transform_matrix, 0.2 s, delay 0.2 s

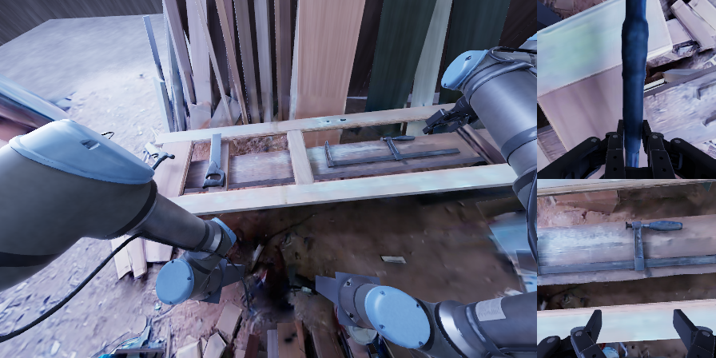R 600 -564 261, 8 1 -100, 14 -99 0, 87. L 360 659 143, 0 0 -100, 17 99 0, 25. Camera 76 -2 758, 47 11 -88, 11 -99 -7
right matrix: 0.987 0.138 0.077 0.600 0.137 -0.990 0.013 -0.564 0.078 -0.002 -0.997 0.261; gripper: 0.087
left matrix: -0.986 0.170 -0.001 0.360 0.170 0.986 0.000 0.659 0.001 0.000 -1.000 0.143; gripper: 0.025

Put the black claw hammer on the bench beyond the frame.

right gripper: 0.088
left matrix: -0.963 0.268 0.002 0.363 0.268 0.963 -0.002 0.686 -0.003 -0.001 -1.000 0.144; gripper: 0.000
